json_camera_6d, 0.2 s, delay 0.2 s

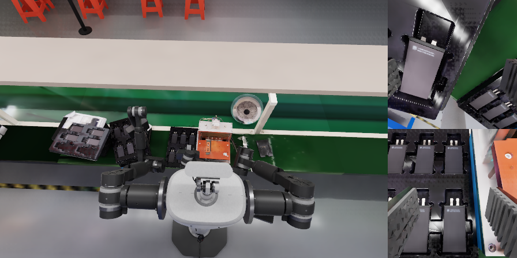R -30 143 1414, 7 -23 97, 100 7 -5, 50. L -362 45 1422, 1 51 86, 77 -55 32, 80. Camera 1445, -1 -50 -87
{"right": {"position": [-0.030, 0.143, 1.414], "rotation": [0.057, -0.971, -0.233, 0.996, 0.071, -0.051], "gripper": 0.050}, "left": {"position": [-0.362, 0.045, 1.422], "rotation": [-0.637, -0.659, 0.399, 0.771, -0.551, 0.320], "gripper": 0.080}}

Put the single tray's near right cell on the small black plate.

{"right": {"position": [-0.032, 0.161, 1.431], "rotation": [0.054, -0.958, -0.282, 0.996, 0.071, -0.050], "gripper": 0.050}, "left": {"position": [-0.362, 0.045, 1.422], "rotation": [-0.638, -0.659, 0.398, 0.770, -0.552, 0.321], "gripper": 0.080}}
